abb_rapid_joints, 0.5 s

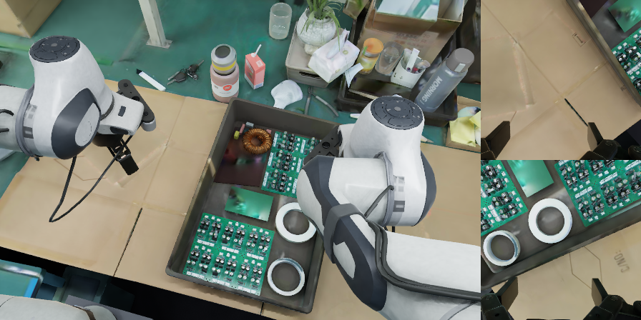R joints -4 -18 20 -148 6 130 -49, 397 -190 224, 0 -3 -100, 88 -48 1, 85. L joints 8 -26 -7 -153 -3 127 43, 382 312 242, 0 0 -100, -64 -77 0, 88. Camera 76 -46 974, 45 11 -89, 25 -97 0
T_ROB_R: MoveAbsJ [-4.1,-18.0,20.5,-147.8,5.5,129.5,-49.5], vmax, fine, tool0;
T_ROB_R: g_MoveTo 85.2;
T_ROB_L: MoveAbsJ [7.9,-26.4,-7.3,-153.3,-3.0,126.8,42.9], vmax, fine, tool0;
T_ROB_L: g_MoveTo 87.7;

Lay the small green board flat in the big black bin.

T_ROB_R: MoveAbsJ [-7.2,-28.2,13.8,-154.1,7.6,125.4,-51.7], vmax, fine, tool0;
T_ROB_R: g_MoveTo 85.1;
T_ROB_L: g_MoveTo 87.5;
